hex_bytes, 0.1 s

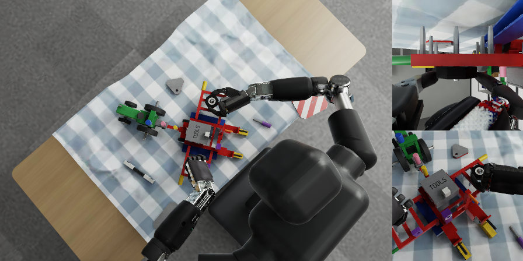R 60 1027 215, -90 39 21, -23 0 -97, 47, tips 15 14 146, -2 84 141, -2 40 81, -17 39 79, -33 39 78. L -11 992 -27, -25 96 10, 21 -5 98, 47, tips 7 16 147, 22 86 138, 14 40 79, 28 40 75, 44 41 72. Camera 1104, 0 99 10, 100 0 0

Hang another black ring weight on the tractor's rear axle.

7D47FF7EB800800800AE680080080080080080080080080080080080080080080083680480C7AE7C47B7ABD800800800800800800800800800800800800800800800
